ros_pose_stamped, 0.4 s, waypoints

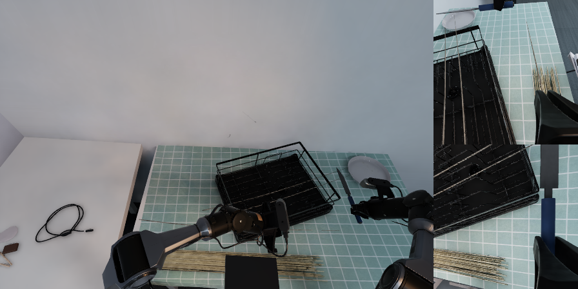R 290 -410 184, 31 23 -92, 4 -97 -23, 15. L 204 -148 203, 12 -78 -62, -99 -6 -11, 3. Camera -50 53 925, 63 4 -77, 6 -100 0
right_pose: {position: {x: 0.2897, y: -0.4103, z: 0.1838}, orientation: {x: -0.980, y: 0.000, z: -0.160, w: 0.118}}
right_gripper: {position: 0.0148}
left_pose: {position: {x: 0.2043, y: -0.1480, z: 0.2026}, orientation: {x: 0.639, y: -0.632, z: 0.352, w: 0.262}}
left_gripper: {position: 0.0032}

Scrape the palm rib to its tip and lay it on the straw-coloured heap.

right_gripper: {position: 0.0000}
left_pose: {position: {x: 0.1298, y: -0.1557, z: 0.1480}, orientation: {x: 0.635, y: -0.680, z: 0.320, w: 0.179}}
left_gripper: {position: 0.0015}
